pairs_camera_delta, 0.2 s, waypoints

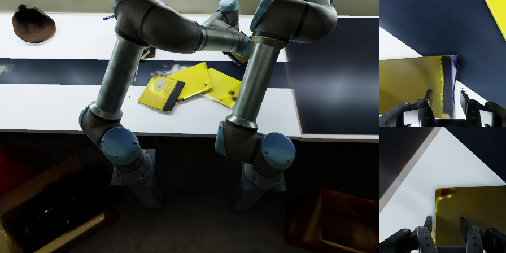R 407 -489 1327, -17 58 79, -82 36 -44, 48. L 221 -384 1278, 21 37 90, -83 55 -4, 48. Camera 970, -2 -49 -87

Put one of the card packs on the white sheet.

R: position x=+0 y=+1 z=+2 rotation rx=+0.1 ry=+0.2 rz=+0.3 grip=-1 | L: position x=+1 y=+0 z=+2 rotation rx=-0.2 ry=-0.5 rz=+0.0 grip=+1
